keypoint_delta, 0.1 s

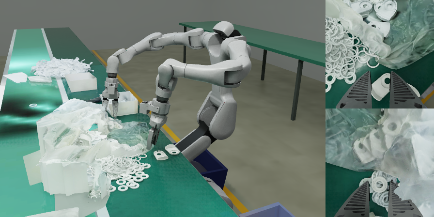R -324 779 1982, -9 97 -23, -98 -12 -13, 54. L -54 748 1539, -20 98 8, 38 1 92, 54. Camera 810, 0 34 94, 100 0 0

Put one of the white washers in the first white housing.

R500500500496500499505501501 L484500507482501485521500483
